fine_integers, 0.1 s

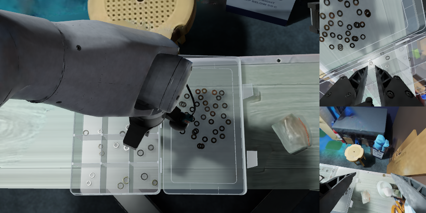R 457 -193 276, 54 9 -84, 15 -99 0, 82. L 349 121 42, -1 16 -99, -92 38 7, 17. Camera 149 5 843, 28 10 -96, 3 -99 -10
45668,-19299,27577,-29584,-2246,-8840,8212,34931,12074,4244,-16903,25482,2120,1683

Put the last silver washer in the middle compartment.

45668,-19299,27576,-29584,-2246,-8840,8212,35185,11291,9010,-16901,25453,1993,1620
